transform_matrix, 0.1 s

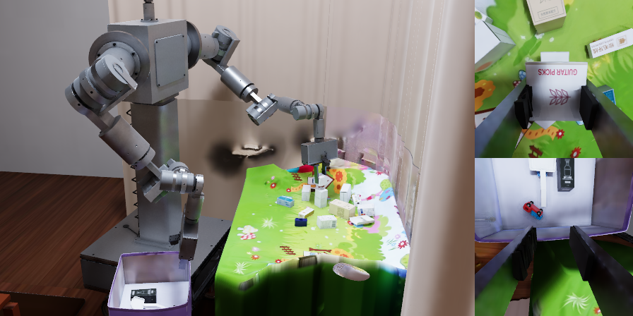R 323 -545 90, -26 10 -96, -38 90 20, 34. L 616 192 122, 10 -9 -99, -61 -79 1, 33. Camera 943 -1737 923, -32 88 -34, 94 34 0
right matrix: -0.887 -0.384 -0.258 0.323 -0.420 0.902 0.100 -0.545 0.195 0.197 -0.961 0.090; gripper: 0.034
left matrix: 0.783 -0.612 0.105 0.616 -0.606 -0.790 -0.089 0.192 0.138 0.007 -0.990 0.122; gripper: 0.033

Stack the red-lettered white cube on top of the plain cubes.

right matrix: -0.886 -0.384 -0.259 0.323 -0.420 0.902 0.099 -0.545 0.196 0.197 -0.961 0.090
left matrix: 0.782 -0.613 0.114 0.618 -0.604 -0.790 -0.106 0.191 0.155 0.014 -0.988 0.120; gripper: 0.029
